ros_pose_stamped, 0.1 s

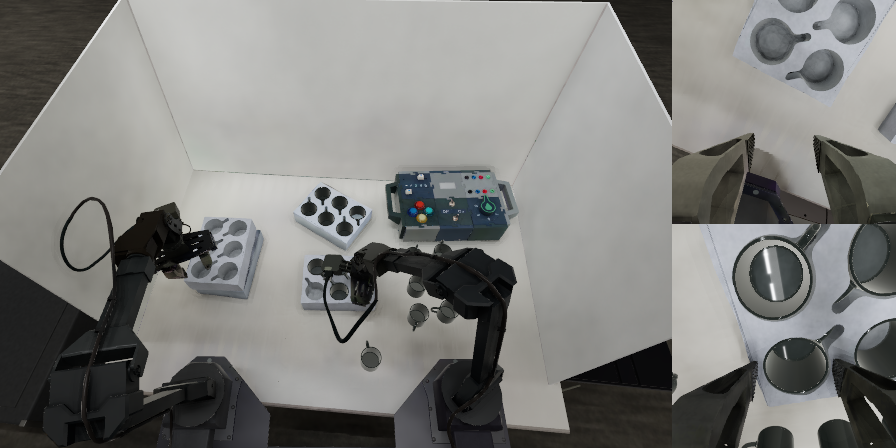R 276 -81 70, 0 3 -100, 97 -25 -1, 56. L 262 323 242, 1 -1 -100, 39 -92 1, 46. Camera -104 -24 1030, 53 2 -85, 0 -100 -2
right_pose: {position: {x: 0.2762, y: -0.0810, z: 0.0705}, orientation: {x: -0.790, y: -0.613, z: -0.007, w: 0.013}}
right_gripper: {position: 0.0562}
left_pose: {position: {x: 0.2620, y: 0.3226, z: 0.2424}, orientation: {x: 0.980, y: 0.200, z: 0.005, w: 0.004}}
left_gripper: {position: 0.0463}

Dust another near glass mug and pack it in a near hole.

right_pose: {position: {x: 0.2808, y: -0.0805, z: 0.0713}, orientation: {x: -0.792, y: -0.610, z: -0.013, w: 0.012}}
right_gripper: {position: 0.0576}
left_pose: {position: {x: 0.2622, y: 0.3227, z: 0.2425}, orientation: {x: 0.980, y: 0.200, z: 0.006, w: 0.004}}
left_gripper: {position: 0.0462}
